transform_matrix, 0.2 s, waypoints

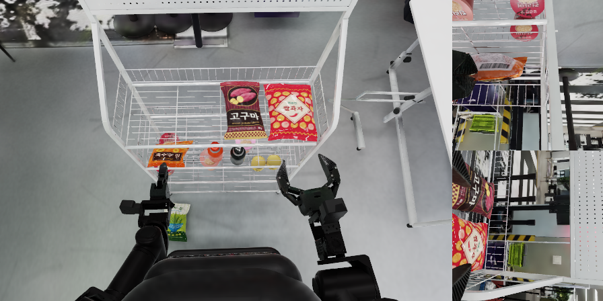R 397 -222 185, 98 14 -13, 14 -99 2, 97. L 466 218 -142, 89 1 -45, 45 0 89, 4. Camera 161 -9 915, 32 -1 -95, -3 -100 0
right matrix: 0.123 0.141 0.982 0.397 0.033 -0.990 0.138 -0.222 0.992 0.016 -0.126 0.185; gripper: 0.097
left matrix: -0.005 0.451 0.893 0.466 1.000 -0.001 0.006 0.218 0.004 0.893 -0.451 -0.142; gripper: 0.004

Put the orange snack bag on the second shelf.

left matrix: -0.004 0.584 0.812 0.494 1.000 -0.001 0.005 0.218 0.004 0.812 -0.584 -0.174; gripper: 0.001
